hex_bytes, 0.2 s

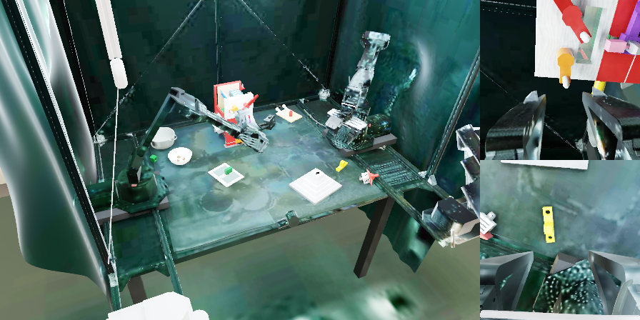R 408 796 1147, -2 100 -1, -69 0 73, 55. L -10 734 1202, -40 1 92, 15 99 6, 37. Camera 936, 0 62 78, 100 0 0

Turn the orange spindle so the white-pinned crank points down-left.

7D67A09008077E67A40017FC80183D7FD7FD7ED4FB
